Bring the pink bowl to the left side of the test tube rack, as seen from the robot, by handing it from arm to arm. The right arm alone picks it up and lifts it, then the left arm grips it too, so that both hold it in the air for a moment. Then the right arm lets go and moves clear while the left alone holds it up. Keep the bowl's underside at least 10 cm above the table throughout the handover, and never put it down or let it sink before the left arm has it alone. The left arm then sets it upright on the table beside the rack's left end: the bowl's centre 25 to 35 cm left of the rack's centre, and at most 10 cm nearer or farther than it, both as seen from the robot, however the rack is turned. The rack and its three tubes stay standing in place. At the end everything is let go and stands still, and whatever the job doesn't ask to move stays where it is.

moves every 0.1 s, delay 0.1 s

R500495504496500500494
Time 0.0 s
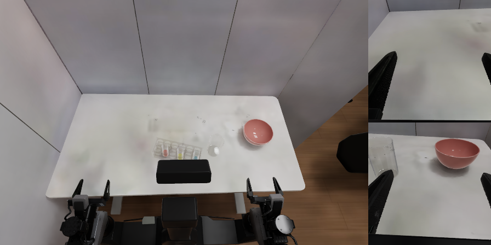C557 R582703316497501600600498503098 L416705314499505600600504501098

R500491507492500499494
R499484521484500499490
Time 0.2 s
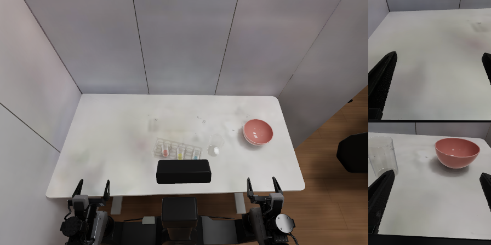C557 R582701317497504600600498503092 L416705314499505600600504501098

R499481533478500499493
R503489548473502499490
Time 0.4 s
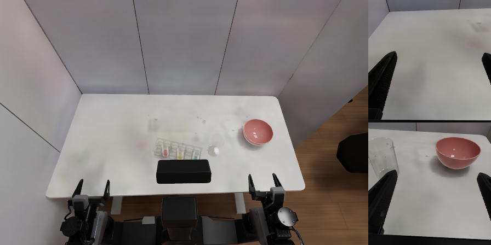C557 R582696322497514599600499504086 L416705314499505600600504501098

R506496558471502499493
R517508566471504501490
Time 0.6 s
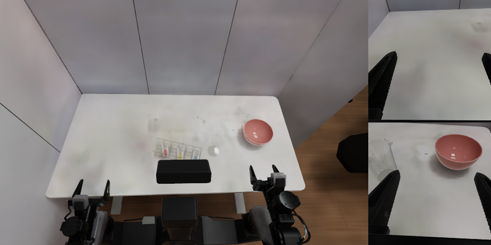C557 R582693328497524597600498504081 L416705314499505600600504501098

R527516571471507503493
R540528570472509505491
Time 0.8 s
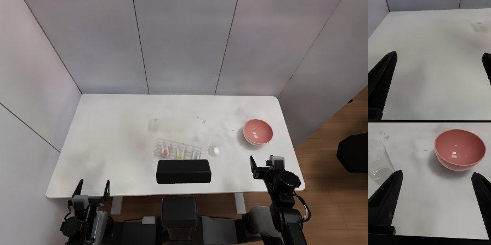C557 R585692341499540592600500502074 L416705314499505600600504501098

R545536568473508507493
R553545560476508509490
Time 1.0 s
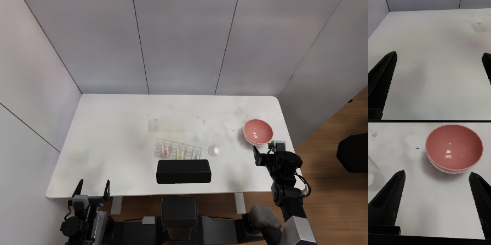C557 R591695352500552586600503498068 L416705314499505600600504501098

R556550553478507510493
R557555541481508511491
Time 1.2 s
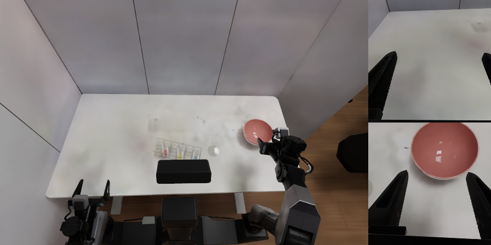C557 R597700360500559581600506495063 L416705314499505600600504501098

R555556531484508511493
R542546519488506508490
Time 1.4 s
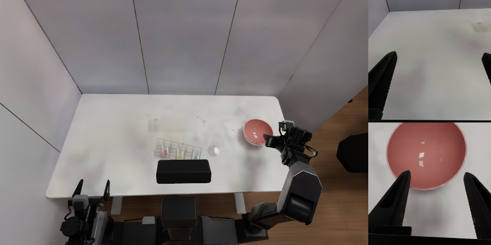C557 R610710369499568573598514489056 L416705314499505600600504501098

R531535511492504506493
R516520504495502504500
